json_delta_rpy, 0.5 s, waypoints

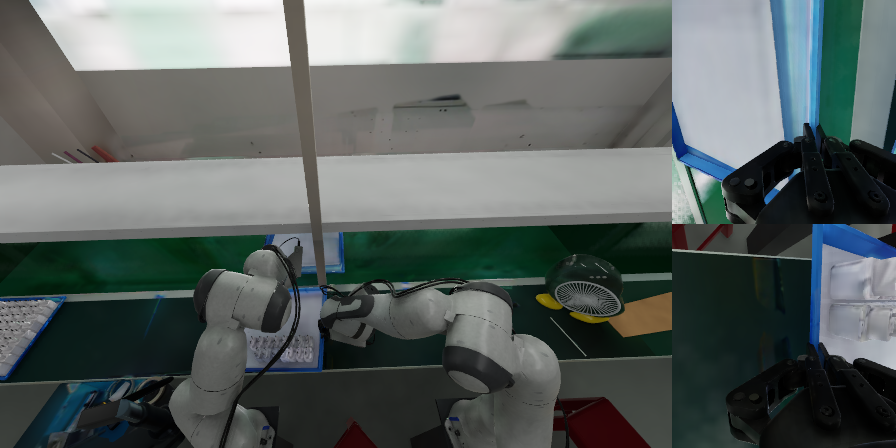R 300 121 69, -10 51 -86, 7 86 50, 6. L 611 308 65, 36 -1 -93, -93 6 -36, 7. Camera -100 75 1142, 69 -2 -72, -3 -100 -1

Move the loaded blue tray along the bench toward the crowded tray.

{"right": {"position": {"x": -5.1, "y": 62.3, "z": -20.9}, "rotation": {"roll": -0.8, "pitch": 0.0, "yaw": -0.4}, "grip": 0.00}, "left": {"position": {"x": -3.8, "y": -28.4, "z": -18.6}, "rotation": {"roll": 1.4, "pitch": -0.9, "yaw": -0.2}, "grip": 0.00}}
